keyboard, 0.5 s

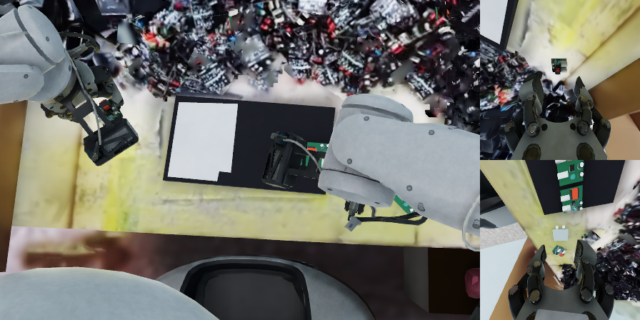R 29 879 97, 1 100 0, 27 0 96, 57. L -368 882 217, 0 100 -1, -85 -1 -53, 58. Camera 942, -16 98 14, 99 16 0

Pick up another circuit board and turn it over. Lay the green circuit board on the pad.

R> f42 L> d1 f42 s2 i1 e1
